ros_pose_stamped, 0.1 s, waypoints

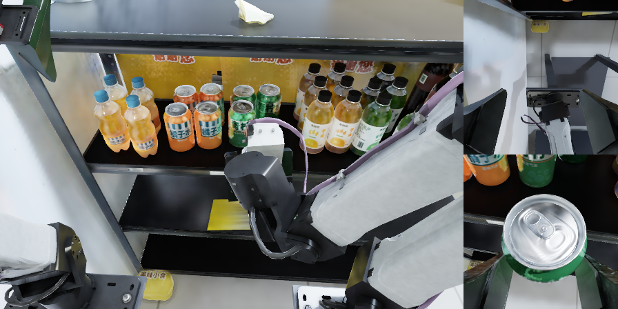R 238 -60 358, 96 9 -28, 11 -99 5, 65. L 190 278 608, 46 0 -89, 1 -100 0, 87. Camera -139 -32 790, 71 4 -71, 6 -100 0
right_pose: {position: {x: 0.2384, y: -0.0599, z: 0.3580}, orientation: {x: -0.798, y: -0.059, z: -0.600, w: 0.015}}
right_gripper: {position: 0.0651}
left_pose: {position: {x: 0.1901, y: 0.2775, z: 0.6080}, orientation: {x: 0.971, y: 0.005, z: 0.239, w: 0.001}}
left_gripper: {position: 0.0870}

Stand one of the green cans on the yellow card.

right_pose: {position: {x: 0.2284, y: -0.0605, z: 0.3180}, orientation: {x: -0.790, y: 0.014, z: -0.613, w: -0.022}}
right_gripper: {position: 0.0232}
